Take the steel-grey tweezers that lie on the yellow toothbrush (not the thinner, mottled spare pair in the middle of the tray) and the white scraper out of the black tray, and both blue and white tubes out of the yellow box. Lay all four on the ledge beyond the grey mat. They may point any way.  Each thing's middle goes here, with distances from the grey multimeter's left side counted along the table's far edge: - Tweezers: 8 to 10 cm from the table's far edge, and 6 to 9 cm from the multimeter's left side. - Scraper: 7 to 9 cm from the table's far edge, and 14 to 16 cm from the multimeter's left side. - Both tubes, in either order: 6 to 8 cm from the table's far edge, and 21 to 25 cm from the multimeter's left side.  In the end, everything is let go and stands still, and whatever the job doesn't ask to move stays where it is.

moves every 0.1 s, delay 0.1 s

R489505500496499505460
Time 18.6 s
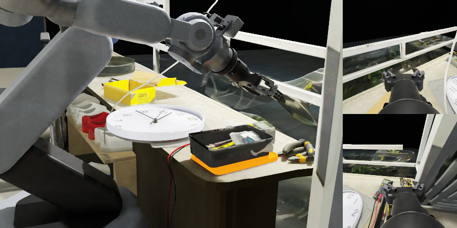C516 R564573526570558542552500414090e428507465 L521570681583556499499500400090e374510656

R478510501493498510460
R472510504491496512460
R470511504491496513460
R471510504491497513467e516484480
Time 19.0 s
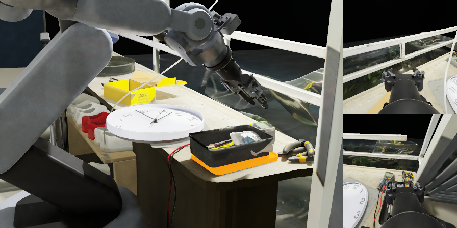C516 R554577526559572537554499416042e431503461 L521570681583556499499500400090e374510656

R471511504491497513481e535467464
R470512504490495513494
R470513503490495513500
R481508502494496508500e547463477
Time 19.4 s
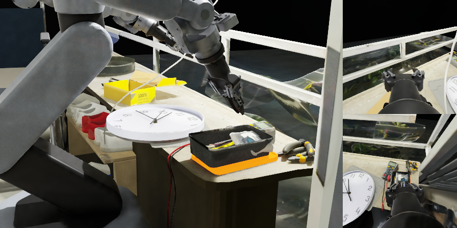C516 R542583526542586528557499418017e445491449 L521570681583556499499500400090e374510656

R484508501494497507500e539474488
R482510500494498508500
R483508502495497507500
R489506501496498505500e528486498
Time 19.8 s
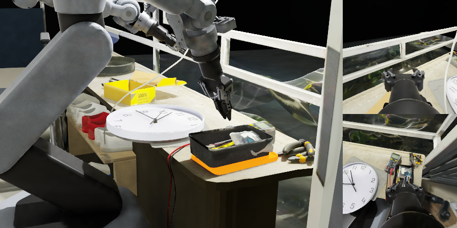C516 R535587526531592522560499420017e461480443 L521570681583556499499500400090e374510656

R492504501497498504500e526487499
R493504501497498504500
R494504500497499503500
R495504499497499503500
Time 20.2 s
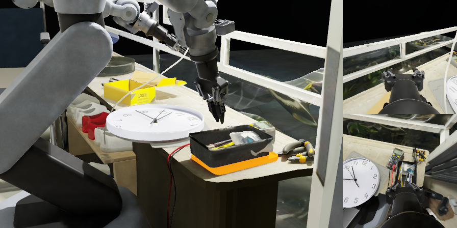C516 R531588527524595519562500421017e471476443 L521570681583556499499500400090e374510656

R494504499497499503500e518492502
R495504498497499503500
R495504499498499503500
R498503498
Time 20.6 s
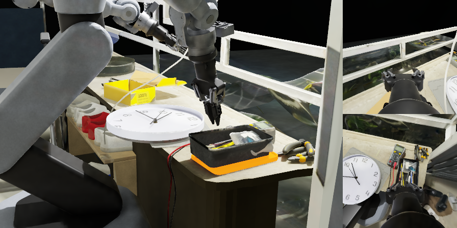C516 R528590527520597516563500422017e476474444 L521570681583556499499500400090e374510656

R500501498
R500500498
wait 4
R503511503493499501500
R505521506487497502500
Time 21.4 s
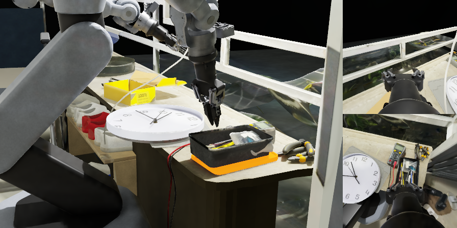C516 R528591527519597513563498422017e480474445 L521570681583556499499500400090e374510656

R507526509488496502500
R508527505491497501500e538513525
R505521501496499500500
R504514500
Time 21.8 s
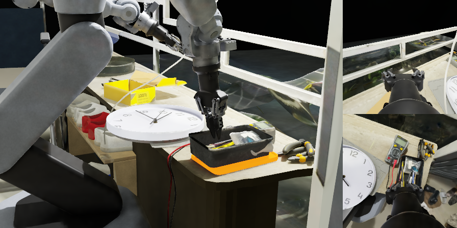C516 R529601529516599500565489425017e496478454 L521570681583556499499500400090e374510656

R502508500
R501505502e512495506
R500503502e514491506
hold
